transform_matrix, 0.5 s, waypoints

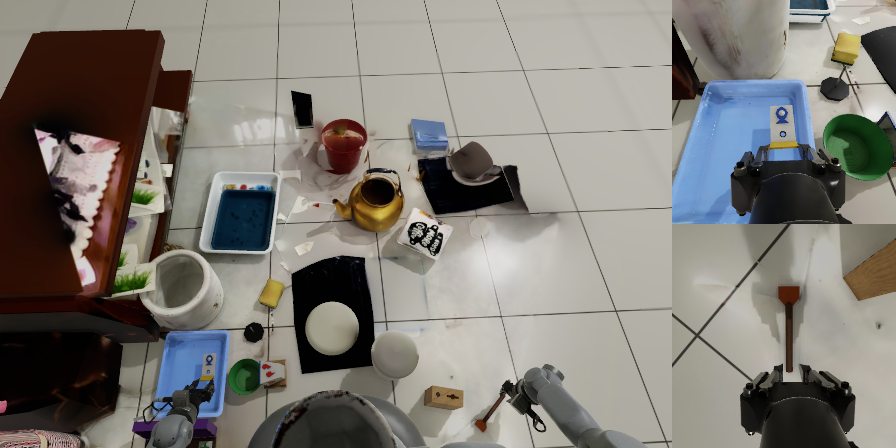R 194 -576 45, 0 0 -100, 73 68 0, 24. L 283 434 75, 57 0 -82, 0 -100 0, 43. Camera 66 -1 1542, 48 -2 -88, -4 -100 0
right matrix: -0.681 0.733 0.001 0.194 0.733 0.681 0.003 -0.576 0.001 0.003 -1.000 0.045; gripper: 0.024
left matrix: 0.819 0.000 0.573 0.283 0.001 -1.000 -0.002 0.434 0.573 0.002 -0.819 0.075; gripper: 0.043

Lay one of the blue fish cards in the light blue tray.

right matrix: -0.681 0.732 0.001 0.194 0.732 0.681 0.003 -0.576 0.001 0.003 -1.000 0.045
left matrix: 0.826 -0.004 0.564 0.295 -0.004 -1.000 -0.002 0.432 0.564 -0.001 -0.826 0.046; gripper: 0.034
